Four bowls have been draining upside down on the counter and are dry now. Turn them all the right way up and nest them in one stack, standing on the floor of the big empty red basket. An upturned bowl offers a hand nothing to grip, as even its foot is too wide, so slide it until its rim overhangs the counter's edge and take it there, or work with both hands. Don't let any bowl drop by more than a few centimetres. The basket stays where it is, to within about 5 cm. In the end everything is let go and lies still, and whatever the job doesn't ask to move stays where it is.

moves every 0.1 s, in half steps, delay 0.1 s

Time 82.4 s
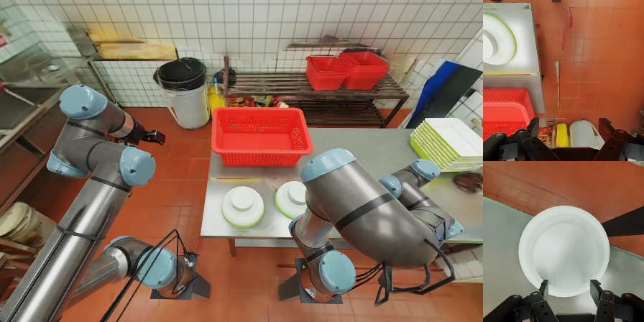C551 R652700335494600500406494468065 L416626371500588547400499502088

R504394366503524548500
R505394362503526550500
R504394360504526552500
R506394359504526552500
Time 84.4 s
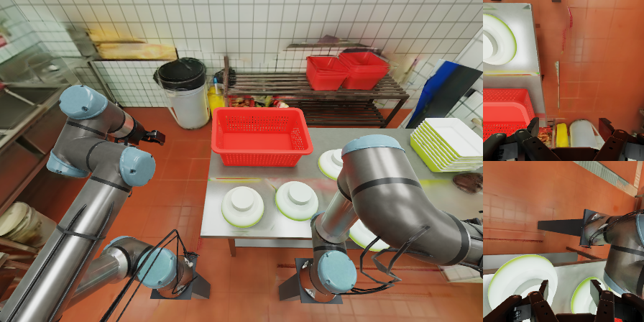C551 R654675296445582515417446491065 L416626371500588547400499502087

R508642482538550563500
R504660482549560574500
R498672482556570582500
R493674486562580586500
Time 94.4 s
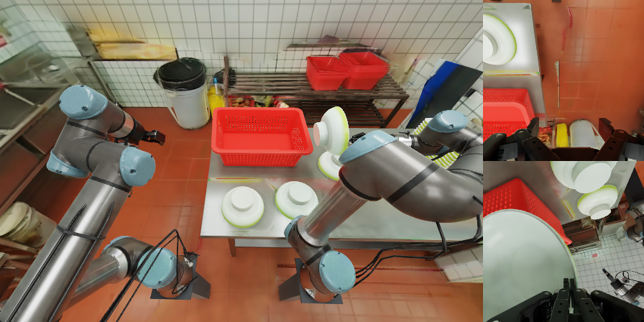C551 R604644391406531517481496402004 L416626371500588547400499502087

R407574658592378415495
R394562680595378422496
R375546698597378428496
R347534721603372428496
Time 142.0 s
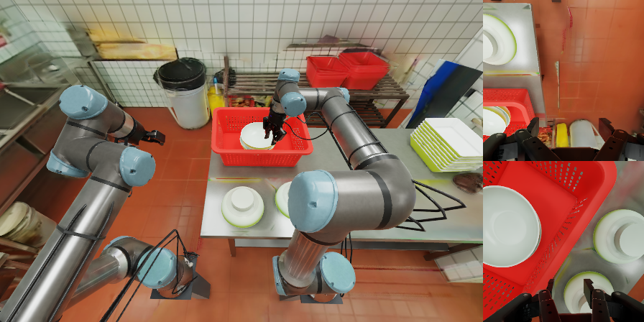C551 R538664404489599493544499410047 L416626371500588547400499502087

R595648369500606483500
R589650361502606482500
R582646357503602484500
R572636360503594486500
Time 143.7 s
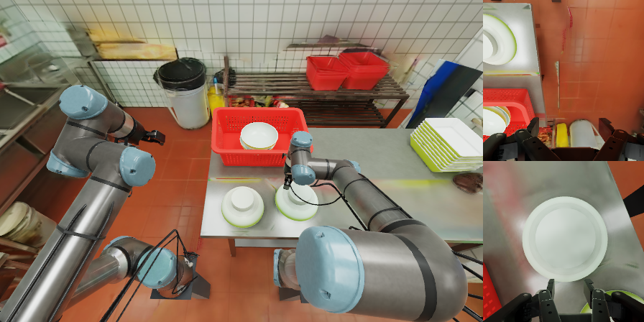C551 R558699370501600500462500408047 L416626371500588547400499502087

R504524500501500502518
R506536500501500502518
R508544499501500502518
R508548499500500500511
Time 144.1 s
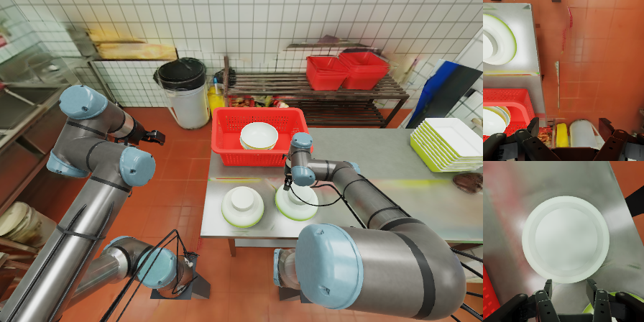C551 R558702370500600500462500408065 L416626371500588547400499502087

R508548499
R508550499
R508546499
R515544494
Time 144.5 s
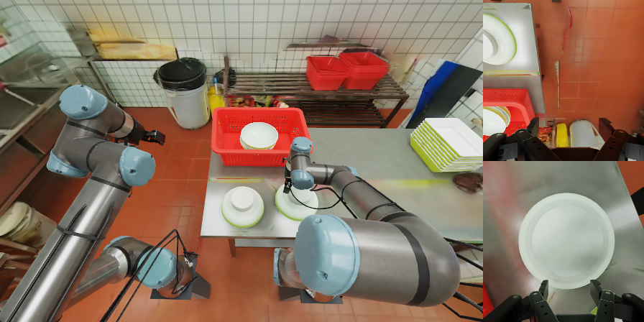C551 R559708370500600501461501408065 L416626371500588547400499502087

R521540492
R520534491
R527524488
R533516486
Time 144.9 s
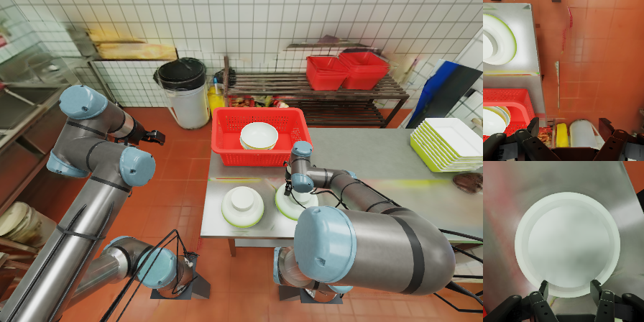C551 R562712369500600501461501408065 L416626371500588547400499502087

R539510484
R542504482
R542502482
R542502480
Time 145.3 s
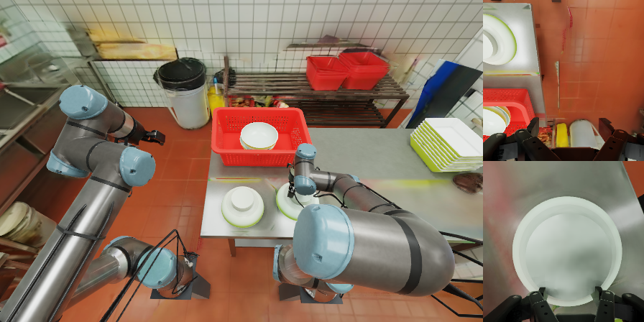C551 R566713367501600500461501408065 L416626371500588547400499502087

R542500480
R544500480
R544500480
R542500480
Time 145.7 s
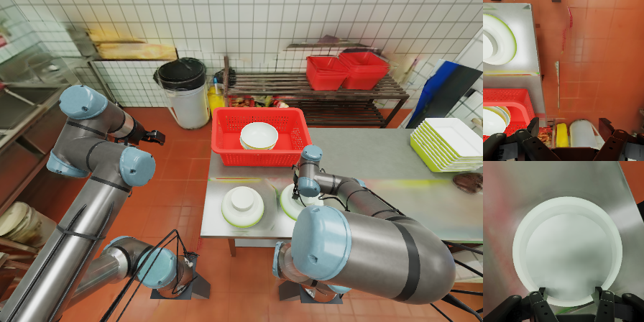C551 R571713365501600501461501408065 L416626371500588547400499502087

R542500480
R544502480
R544502480
R544502480
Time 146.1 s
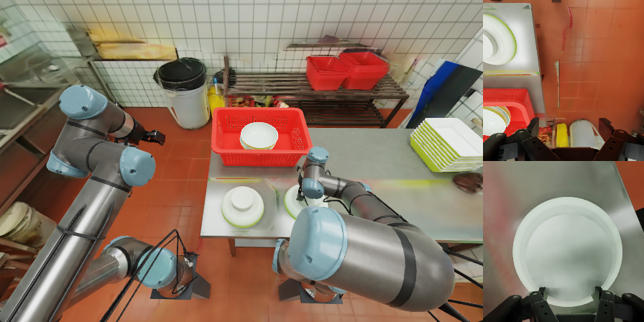C551 R577713363501600501461501408065 L416626371500588547400499502087

R546500479
R546500479
R546500479
R536500482
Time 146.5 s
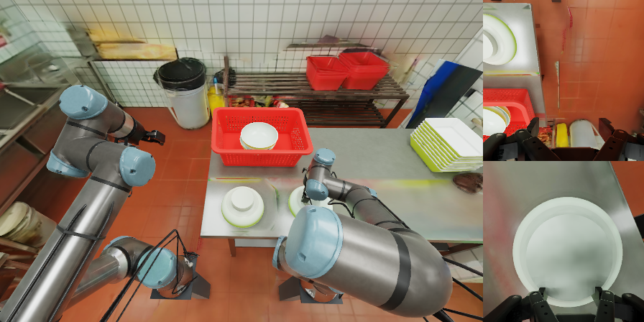C551 R582713361501600501461501408065 L416626371500588547400499502087

R536500482
R536500482
R540500481
R542500480
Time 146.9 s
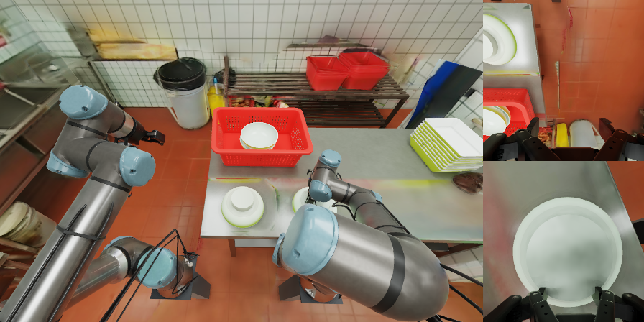C551 R587713359501600500461501408065 L416626371500588547400499502087

R544502480
R544502480
R544502480
R536500482
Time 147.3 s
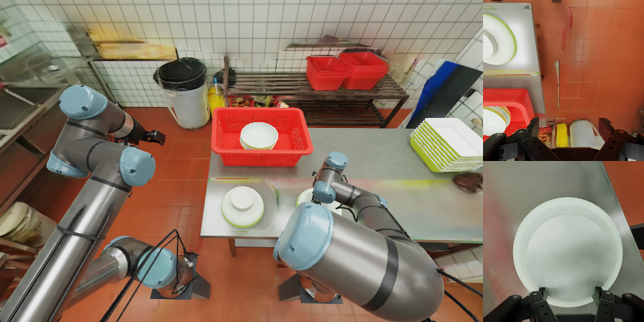C551 R592713356501600500461501408065 L416626371500588547400499502087

R536500482
R536500482
R541500483
R542500482
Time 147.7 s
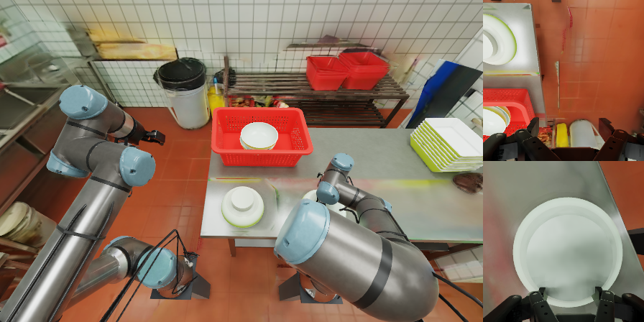C551 R597713354501600500461501408065 L416626371500588547400499502087

R544500480
R544500480
R544500480
R536502482
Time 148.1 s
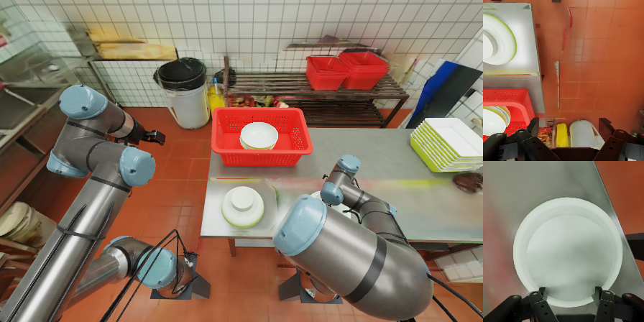C551 R602713352501600500461501408065 L416626371500588547400499502087

R536502482
R536502482
R541500483
R542500482
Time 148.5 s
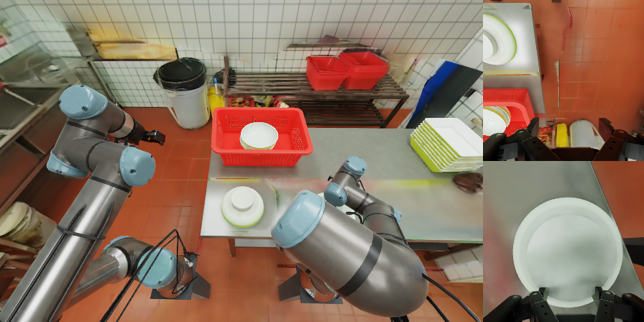C551 R607713350501600500461501408065 L416626371500588547400499502087

R544500482
R544500480
R544500480
R536500482
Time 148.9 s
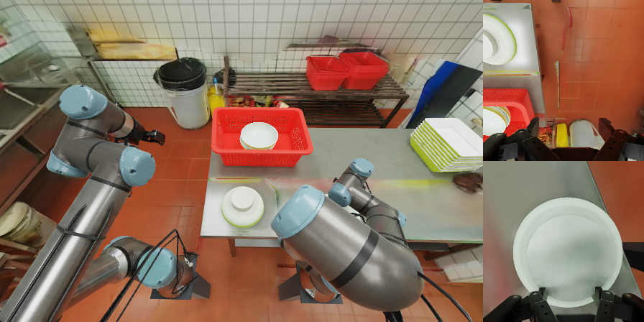C551 R612713348501600500461501408065 L416626371500588547400499502087

R536500482
R536500482
R539500484
R542500482
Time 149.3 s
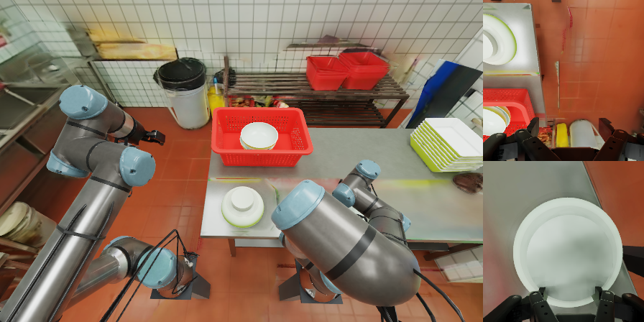C551 R617713346501600500461501408065 L416626371500588547400499502087

R544500482
R546500481
R546500481
R538500486
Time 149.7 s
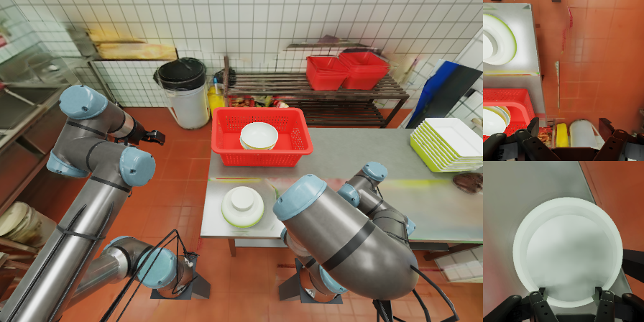C551 R622713343500600500461500408065 L416626371500588547400499502087

R538500486
R539500485
R543500484
R545500483
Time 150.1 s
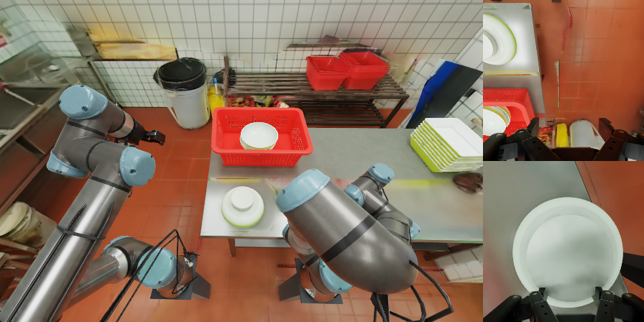C551 R627713341500600500461500408065 L416626371500588547400499502087

R547498483
R547498483
R546498481
R539498485
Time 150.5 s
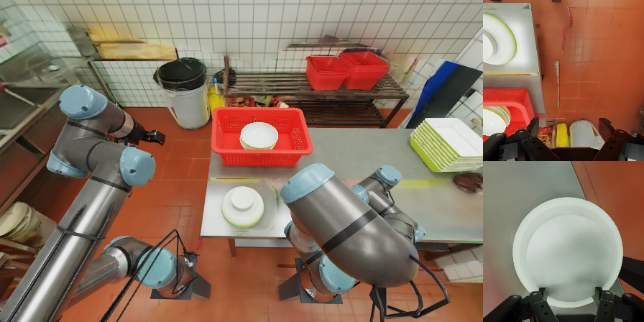C551 R632713339500600500461500408065 L416626371500588547400499502087

R539500484
R539500485
R541500485
R545500483
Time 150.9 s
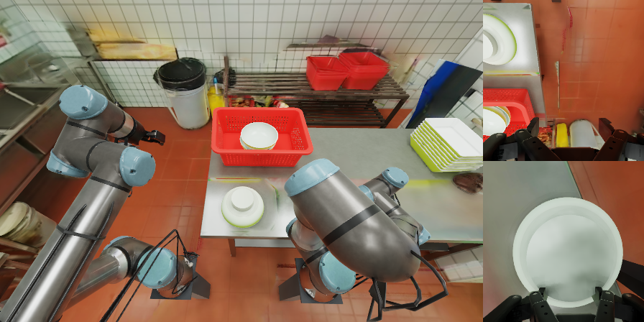C551 R637713337500600500461500408065 L416626371500588547400499502087

R547500483
R546498481
R546498481
R539498485
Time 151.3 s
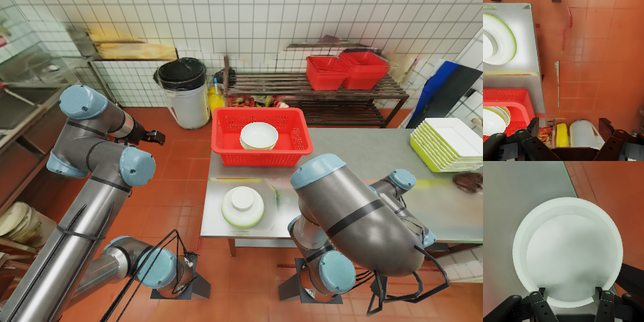C551 R642713335500600500461500408065 L416626371500588547400499502087

R526494490
R513488495
R506448500
R500408500
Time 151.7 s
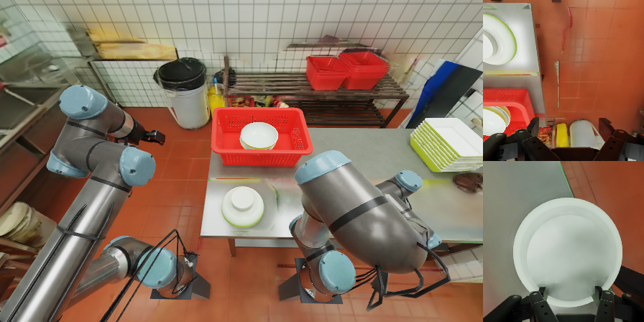C551 R645712334500600500461500408065 L416626371500588547400499502087

R507392472500512513500
R513390442499522526500
R518396415499532539500
R521402396500538547500
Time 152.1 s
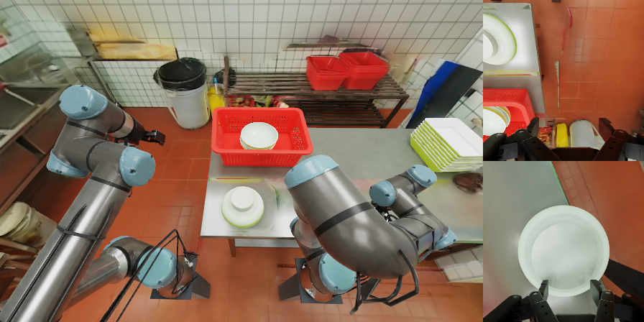C551 R646700330494600500456497410065 L416626371500588547400499502087

R524404385502542551500
R524406380502542552500
R526408380502544552500
R526408380500544553500
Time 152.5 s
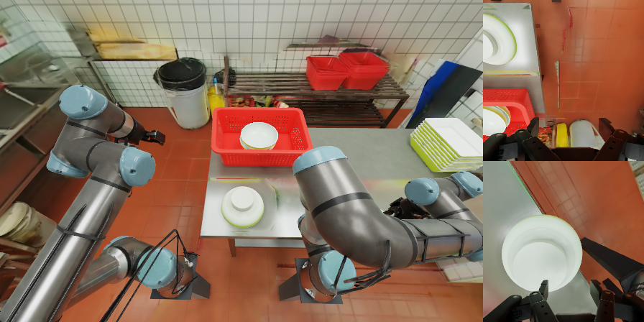C551 R649689316474596503443487419065 L416626371500588547400499502087

R525414388501540549500
R523420395501538544500
R520436416501530536500
R516448432500524530500
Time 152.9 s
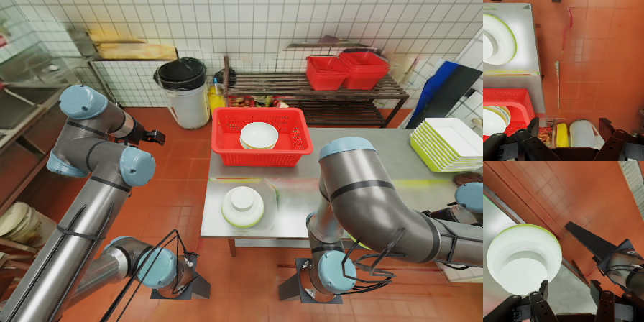C551 R652679303456589509434475429065 L416626371500588547400499502087

R511466455501516519500
R507478472500510513500
R503488486500506506500
R502494493
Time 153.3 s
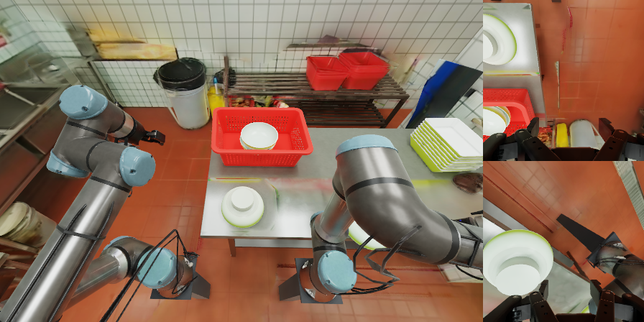C551 R654675297450586512432469434065 L416626371500588547400499502087

R501496497
hold
R502504499501502504500
R503522497504510511500
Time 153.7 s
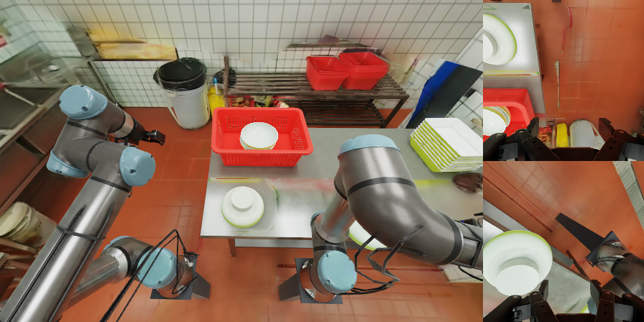C551 R654675297449585512431469434065 L416626371500588547400499502087

R506550493507522525500
R507580491512538538500
R508610486516554556500
R505634485522568571500
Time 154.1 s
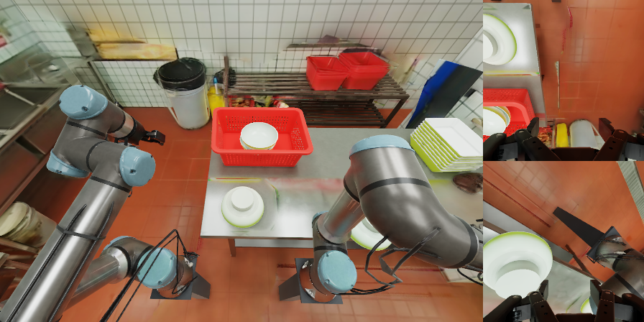C551 R655681296442579521429463440065 L416626371500588547400499502087

R501650485525580585500
R497658486530590598500
R492660490533598607500
R490656495537602617500
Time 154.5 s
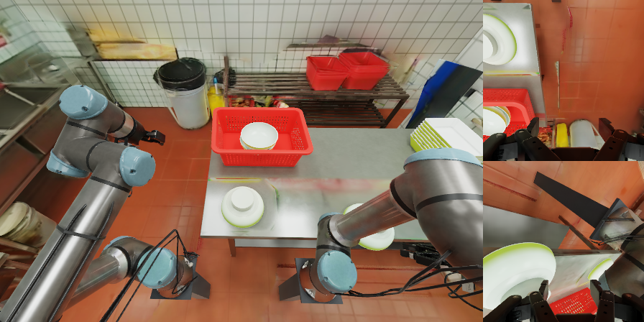C551 R655699294430551550429442460065 L416626371500588547400499502087

R491646499539602622500
R492634503542600625500
R498620505546594624500
R501606508546588619500
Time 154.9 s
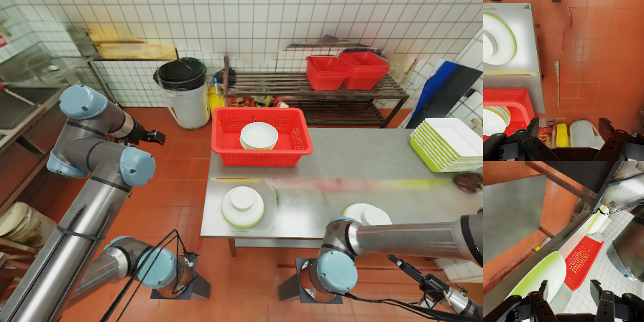C551 R654717293445507583452416475065 L416626371500588547400499502087

R505590509548578612500
R508576510546568602500
R510562509543556588500
R511548507537544572500
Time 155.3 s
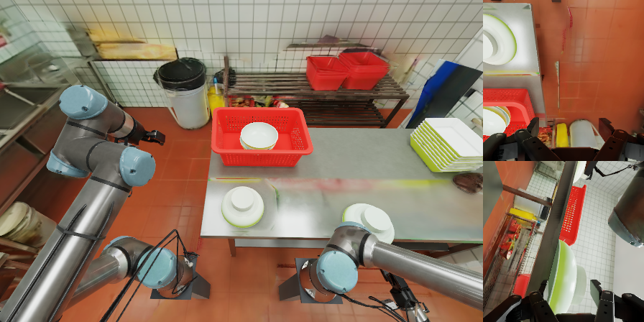C551 R655728294479472594484407468065 L416626371500588547400499502087

R508534505529532551500
R506520504519520534500
R503512503511512519500
R501504504506506511500
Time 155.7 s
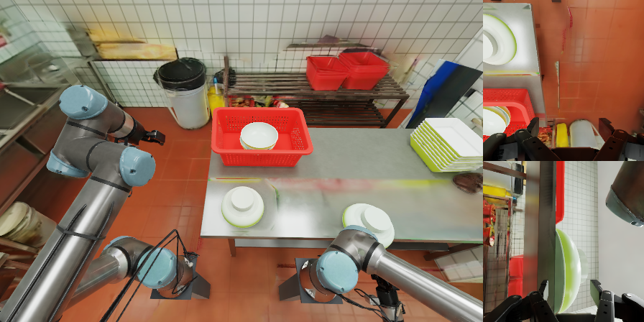C551 R656732294498459591499409459065 L416626371500588547400499502087

R499502503504504505500
hold
hold
hold
